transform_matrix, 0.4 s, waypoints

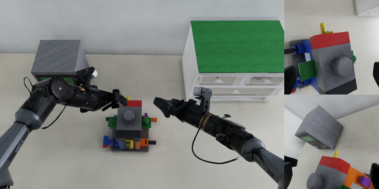R 356 -71 220, 60 74 -29, 36 -58 -73, 99. L 344 107 227, 29 -52 -81, -13 -85 51, 99. Camera 4 4 865, 51 0 -86, 1 -100 0
right matrix: 0.713 0.361 0.602 0.356 -0.335 -0.579 0.744 -0.071 0.616 -0.731 -0.291 0.220; gripper: 0.099
left matrix: 0.950 -0.128 0.285 0.344 0.041 -0.854 -0.519 0.107 0.310 0.505 -0.806 0.227; gripper: 0.099

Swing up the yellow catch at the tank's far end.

right matrix: 0.714 0.361 0.600 0.356 -0.331 -0.580 0.744 -0.071 0.617 -0.730 -0.295 0.220
left matrix: 0.948 -0.114 0.297 0.344 0.049 -0.869 -0.492 0.117 0.315 0.481 -0.818 0.222
